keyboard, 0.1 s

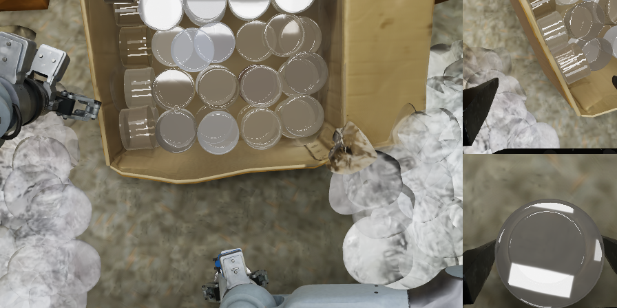R 3 1141 115, -8 96 28, 97 1 24, 91. L -271 792 389, 11 87 48, 94 6 -33, 101. Camera 1195, 0 94 33, 100 0 0

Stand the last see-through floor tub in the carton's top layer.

R> f1 s2 k1 x15 L> a4 r3 s3
